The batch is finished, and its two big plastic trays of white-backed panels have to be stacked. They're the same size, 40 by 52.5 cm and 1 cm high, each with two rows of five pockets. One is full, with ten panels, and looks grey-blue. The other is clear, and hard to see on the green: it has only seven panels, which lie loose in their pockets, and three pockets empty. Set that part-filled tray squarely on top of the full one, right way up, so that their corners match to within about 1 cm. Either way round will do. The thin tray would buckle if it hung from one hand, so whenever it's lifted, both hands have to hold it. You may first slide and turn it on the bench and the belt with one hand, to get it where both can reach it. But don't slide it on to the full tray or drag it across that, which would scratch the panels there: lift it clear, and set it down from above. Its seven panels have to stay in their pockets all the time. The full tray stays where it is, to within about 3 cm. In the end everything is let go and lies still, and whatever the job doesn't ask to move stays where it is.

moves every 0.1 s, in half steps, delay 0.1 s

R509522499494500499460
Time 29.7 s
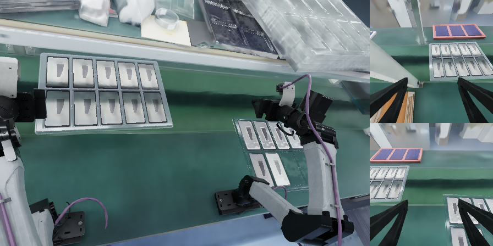C552 R621627379482555582597498522090 L438628338481555581598501522090

R516546499486500497460
R525572498479500494474
R527584497474500493494
R526590495472498494500
R516564494481496496500
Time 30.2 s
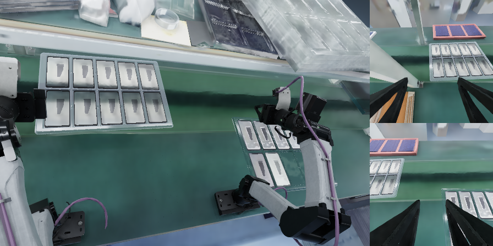C552 R626639379486565575598498520046 L438628338481555581598501522090

R518566495481496496500
R520568494481494496500
R526582495477496494500
R517564496481496496500
R518560498482494495500
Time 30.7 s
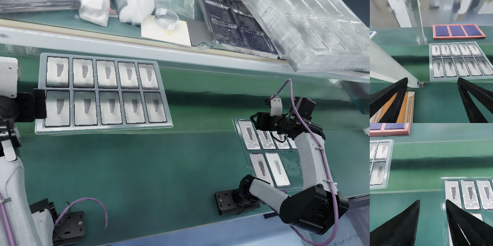C552 R631655378488577562598500519046 L438628338481555581598501522090

R524562501484496494500
R533580499478498493500
R525564498483498492500
R526560499484498491500
R530562502484498491500
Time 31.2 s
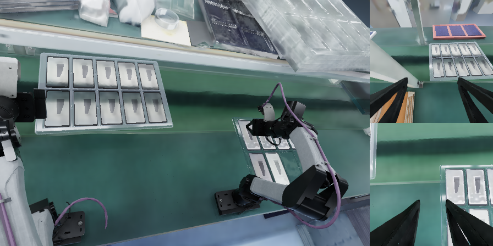C552 R635667378489585552598500520046 L438628338481555581598501522090

R536580500479500490500
R529564500483500492500
R529560500483500492500
R530554502484500491500
R531560499483500492500
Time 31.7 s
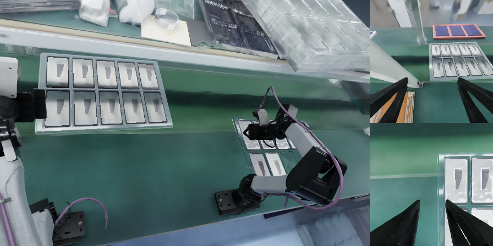C552 R640681378493591540598499519046 L438628338481555581598501522090

R527558497483500492500
R523546494488498493500
R519536497489498495500
R516530494492498496500
R514526496492498496500
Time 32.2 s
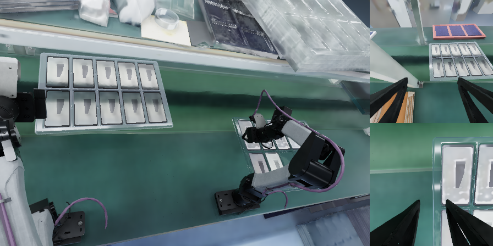C552 R644689378496595532598498519046 L438628338481555581598501522090

R511524495492500496500
R510524493491500497500
R509526492490500499500
R509524492490500499500
R507518493493500500500
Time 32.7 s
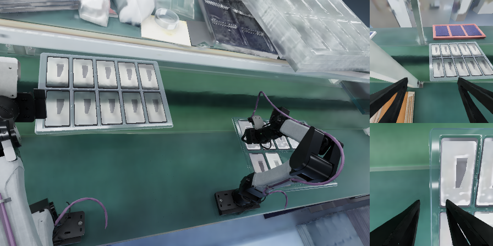C552 R645693378497596528598498519046 L438628338481555581598501522090

R506510494
R504506495
R503506493
R503506493
R503506493
R501506494
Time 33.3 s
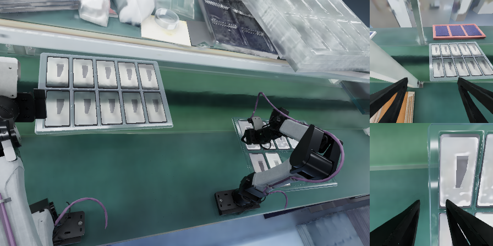C552 R646694378497596528598497519046 L438628338481555581598501522090

R499504496
R499500496
hold
hold
hold
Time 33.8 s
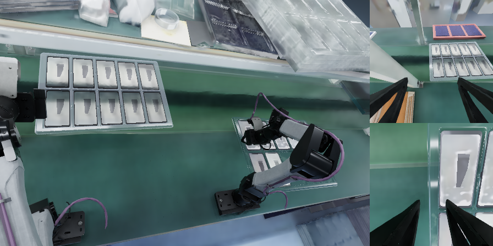C552 R646695377497596527598498519046 L438628338481555581598501522090

hold
hold
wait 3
R502508503
R503518505
R503530505
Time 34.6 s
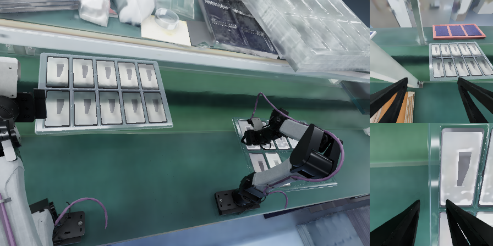C552 R646695377497596526598498519046 L438628338481555581598501522090

R503538505
R501534502
R501530502
R501524502
R501526502
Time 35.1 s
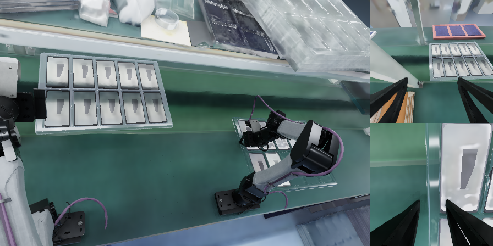C552 R647700377497597526598498519046 L438628338481555581598501522090

R500522500
R499522498
R499524498
R498520497
R498518497500498500487
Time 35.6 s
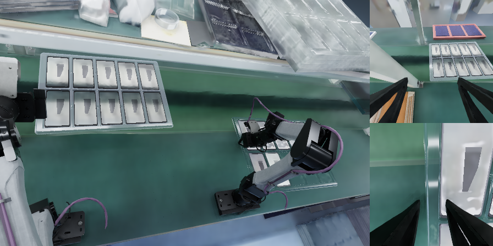C552 R647702378497596526598498519046 L438628338481555581598501522090

R498514497500498500487
R498514497500498500482
R494514494500500500489
R493514493498500501473
R494514492498500501476
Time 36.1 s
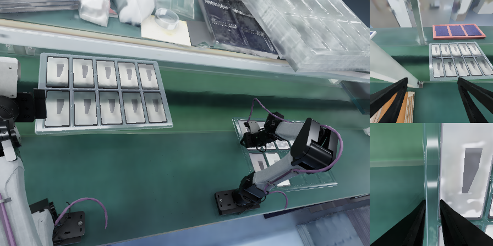C552 R647703378498596527598497519021 L438628338481555581598501522090

R496514493498500501480
R496514493498500501480
R496514493498500501480
R496514493
R496514493
R496516493
R496514493
R496514493
R496514493
R496514493
R496514493
R497506502
R499496513
R497496531
R494496545
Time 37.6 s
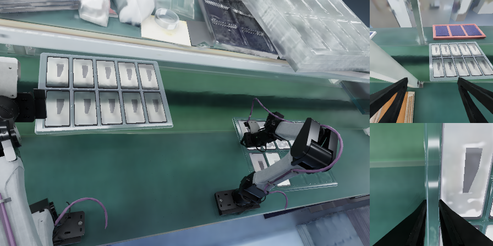C552 R648702379497596527598498519021 L438628338481555581598501522090

R487498557
R479496562
R467496563
R459496561506494501490
R449496553507494500490
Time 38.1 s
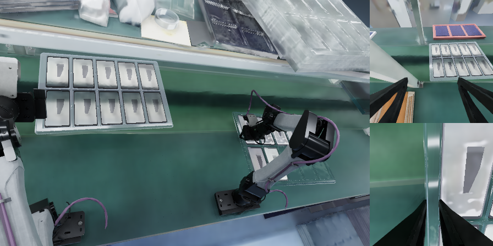C552 R646703388498597524599498516021 L438628338481555581598501522090

R442496551507492500490
R432496546507494500490
R427496542508494502490
R420496534508494502490
R417496527508496502490
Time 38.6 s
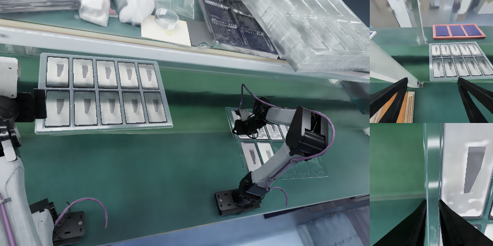C552 R636703392498597523598497517021 L438628338481555581598501522090

R408496518508498502490
R403496510508500502490
R431496508508502502490
R432496500508502502490
R426498494508504502490
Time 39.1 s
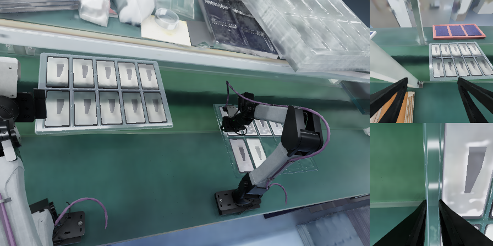C552 R620703393498597524598497520021 L438628338481555581598501522090

R428496493508504502490
R418496485507504503490
R417498481506504501490
R422498480504504502490
R500500500500500500490
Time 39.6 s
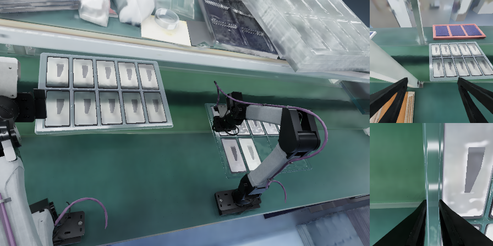C552 R610703391498597525598497521021 L438628338481555581598501522090

R500500500
R521500506
R511500505
hold
hold
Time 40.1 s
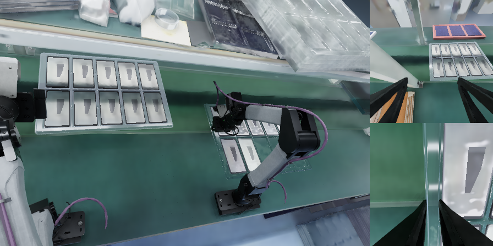C552 R609703390497597524598497521021 L438628338481555581598501522090

hold
R498500501
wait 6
R493498497500500500490
R485494496
R462494490
R441494484499502503490
R422494477
R416494475
R439492481
R438492483500506500490
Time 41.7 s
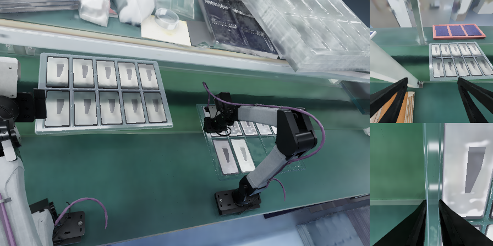C552 R595703386497597524597498523021 L438628338481555581598501522090

R432492485500508500490
R443492490500508500490
R435492488500508500490
R436494487500508500490
R443494490500508500490
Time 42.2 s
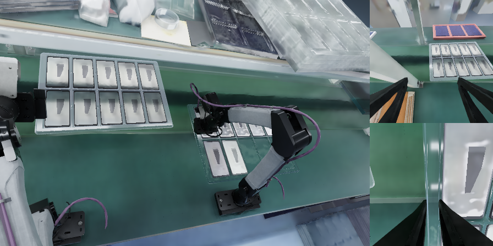C552 R584703383497597524598498522021 L438628338481555581598501522090

R446494488500506500490
R456494491499506498490
R457494493499506498490
R463494491499506498490
R468494492
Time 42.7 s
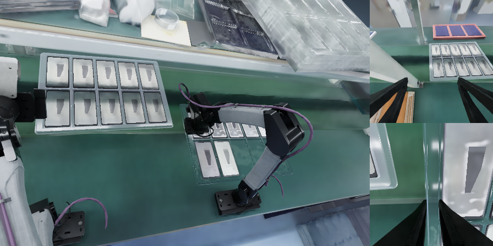C552 R574703380497597525598498521021 L438628338481555581598501522090

R476494492
R477494494
R478494496
R478494496
R479496494
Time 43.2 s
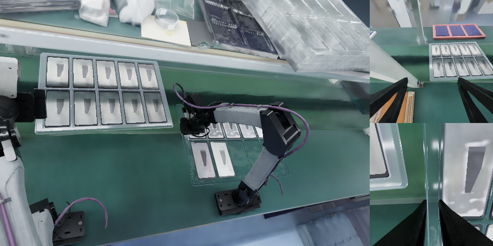C552 R571703379497597525598498519021 L438628338481555581598501522090

R481496493
R485496496
R491496497
R493496497
R493496497
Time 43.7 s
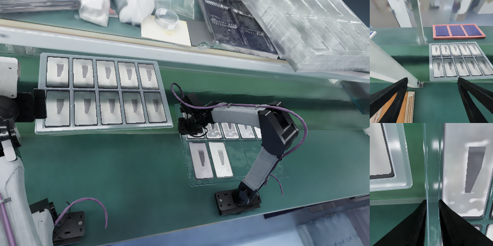C552 R569703379498597525598498519021 L438628338481555581598501522090

R493496497
R494496499
R497496499
R500496500
hold
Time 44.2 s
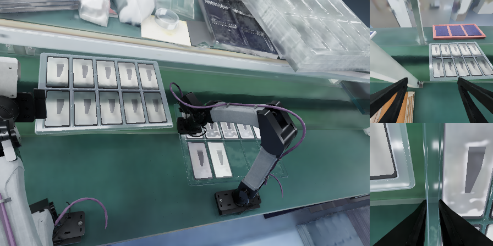C552 R568702379498597525598498518021 L438628338481555581598501522090

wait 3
R502498499500500500514
R502498499500500500508
R502498499500500500506
hold
hold
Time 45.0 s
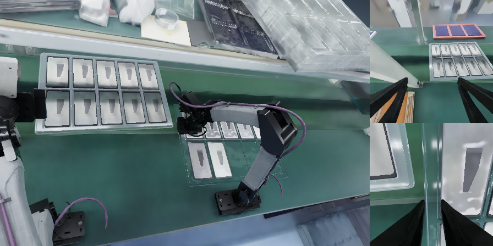C552 R568702379499597524598496518029 L438628338481555581598501522090

hold
hold
R499490498499500503504 L511504502500500500460
R499480498 L519510504500500500460
R506472498501500502515 L544524509497500499474
R507464500502500503513 L559530513499498498494
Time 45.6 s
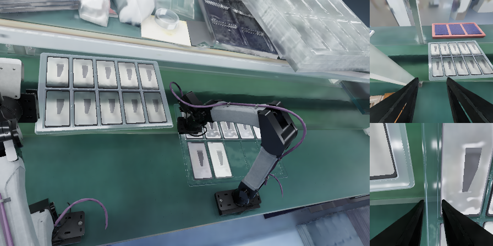C552 R568701379499597524598497518034 L441630339483557580598501521049

R508470502502500503507 L548520511
R516476502 L541516511503488501500
R524482501 L539516515504484499500
R533484499500498500500 L555524518504488499500
R529490497 L531516513504486499500
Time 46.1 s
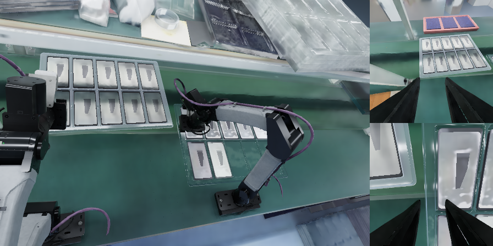C552 R570695379497596527598498518044 L459638341489561579599500514045

R535492496 L524514515504482499500
R543494496499498498500 L532514519507480500500
R553494496 L557522524504486499500
R540496495 L537520519504486499500
R541496497500496500500 L529516522506482498500
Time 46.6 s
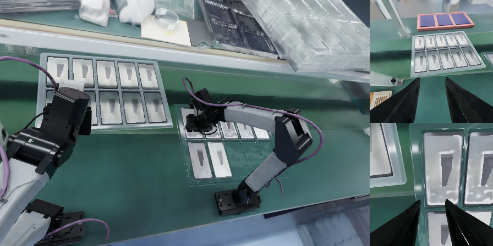C552 R578693380498596528599497517044 L471644344489562577599501513045

R549498494 L535518520506484498500
R562496495499496503500 L559518523508488497500
R543494500 L539514519506488498500
R542496501501494504500 L536518522506486498500
R546500501501494504500 L542518523508486497500
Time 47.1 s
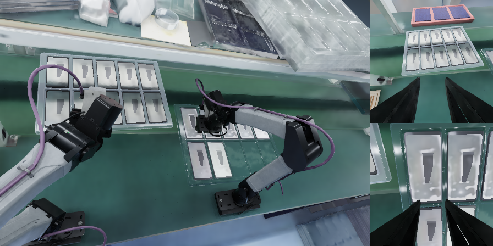C552 R587691380499596529599496516044 L480650347487564576599501517045

R562500499501494504500 L561526527505490497500
R546498501502494503500 L545516520505492497500
R544496502503492505500 L542508523507490496500
R552500502502492503500 L549502527510490493500
R569502499501492504500 L567510532508492494500
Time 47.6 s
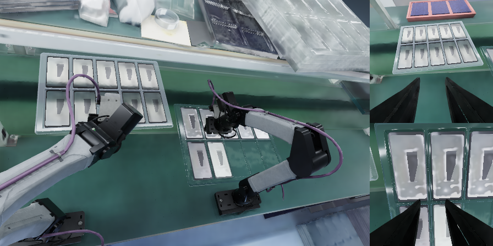C552 R598690380499595530599497516044 L491657349486566574599502517045

R552502502501494504500 L552504528509492496500
R549502501503490505500 L551500529509490496500
R556502501503490505500 L556500533508490494500
R572504500503490505500 L572508536508492494500
R553502503502492503500 L552506528507494496500
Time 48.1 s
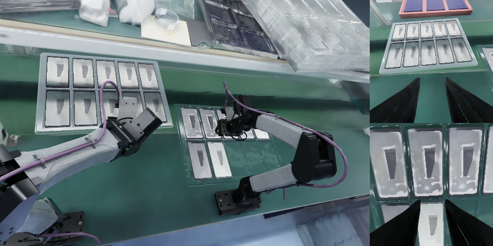C552 R615690380499595531599496513044 L505664354487567573598501518045

R547502502503488505500 L548506525508494497500
R552504502503486505500 L553504529508492497500
R573504502504490507500 L572512536507494496500
R554504502503490505500 L557510527505496497500
R548504504503486505500 L551512526506494498500
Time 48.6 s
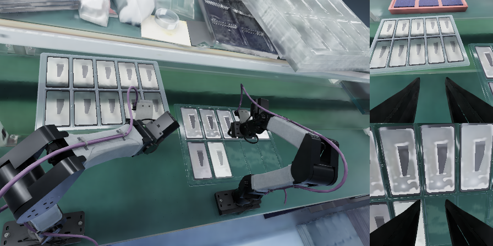C552 R630690380500595531599496512044 L517670358488568572598499517045

R551504504504486507500 L555512528506494498500
R569506507504488507500 L570518533503496498500
R553506508504490507500 L553516525
R549504513506486506500 L552516523
R557502517507486507500 L558518526
